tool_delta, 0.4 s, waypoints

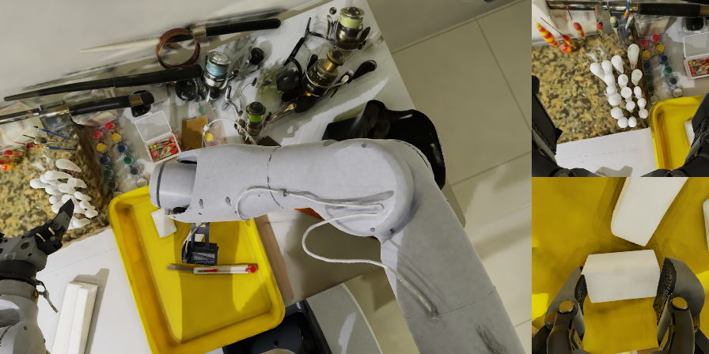R -124 884 24, -1 99 -11, -100 -1 8, 64. L -382 677 16, -18 58 80, 97 0 22, 121. Camera 907, 1 99 10, 100 -1 0

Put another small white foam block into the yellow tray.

R498500497500499500512
